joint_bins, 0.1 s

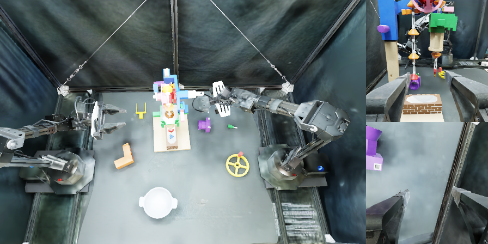R joints -41 1 29 -16 36 -45, 295 -177 106, 40 22 -89, 87 22 45, 60. L joints 71 -15 70 67 -87 -35, 148 205 243, 3 -98 19, -100 -2 5, 48. Camera -251 -6 1043, 43 -2 -90, -2 -100 2

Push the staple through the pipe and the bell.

128 128 127 141 135 127 255 128 128 128 128 128 128 203
